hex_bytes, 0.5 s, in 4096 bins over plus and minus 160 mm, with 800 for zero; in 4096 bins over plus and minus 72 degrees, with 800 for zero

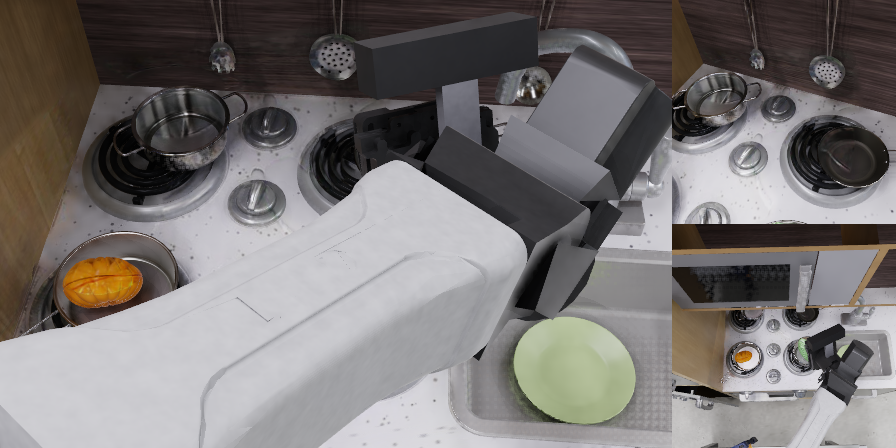R 35 469 361, -34 51 79, 93 7 35, 23. Camera 607, 0 80 61, 100 0 0

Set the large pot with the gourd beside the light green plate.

6E48C06B163A64A99AB73
